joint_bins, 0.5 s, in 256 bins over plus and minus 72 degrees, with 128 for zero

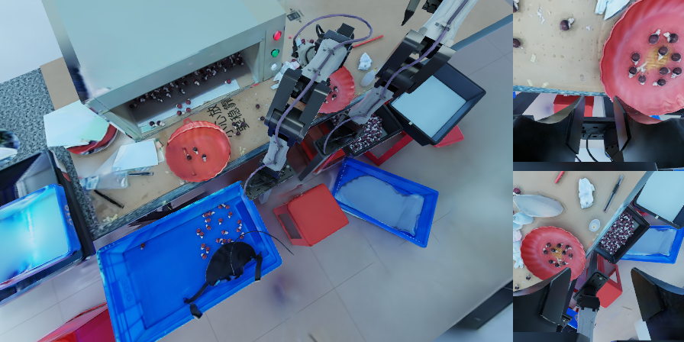R joints -65 85 110 -87 -6 -10, 127 -416 316, 28 -38 -88, -80 -60 0, 87. L joints -61 96 78 -60 -19 -63, 187 -108 130, 38 -1 -92, 8 -100 4, 40. Camera -130 302 798, 22 -13 -97, -50 -86 0

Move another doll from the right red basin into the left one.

128 128 128 128 128 128 255 116 162 155 131 129 121 118
